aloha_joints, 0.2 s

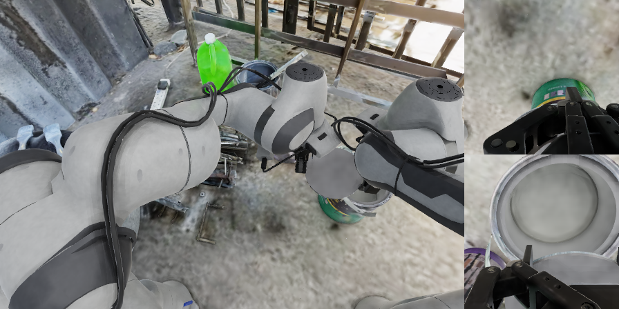R joints 17 -31 -11 -158 -1 130 -77, 356 -249 223, 1 8 -100, -99 10 0, 88. L joints -36 2 -9 -124 -7 126 55, 375 -89 231, -6 -8 -100, 99 -12 -5, 0. Camera 5 -1 935, 50 14 -86, 8 -99 -12
[-0.625, 0.029, -0.150, -2.169, -0.128, 2.203, 0.967, 0.00, 0.291, -0.536, -0.186, -2.759, -0.017, 2.270, -1.349, 1.00]

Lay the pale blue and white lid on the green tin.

[-0.677, 0.206, -0.216, -1.927, -0.113, 2.162, 0.850, 0.00, 0.263, -0.578, -0.252, -2.767, -0.012, 2.243, -1.424, 1.00]
